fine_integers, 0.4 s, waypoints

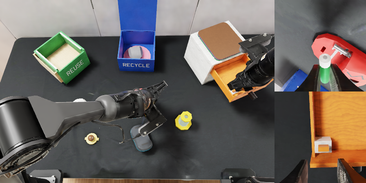R 289 -306 170, 13 5 -99, 39 -92 0, 31. L 295 -26 71, 47 -20 -86, -45 78 -43, 10. Camera -1 -5 718, 44 3 -90, 0 -100 -3
28864,-30642,16978,-30469,-6112,-2085,3129,29525,-2572,7087,-7794,25738,-4805,958

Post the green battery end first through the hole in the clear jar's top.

28846,-30634,16954,-30465,-6110,-2075,3204,28410,-4217,10101,-10997,25168,-9300,302
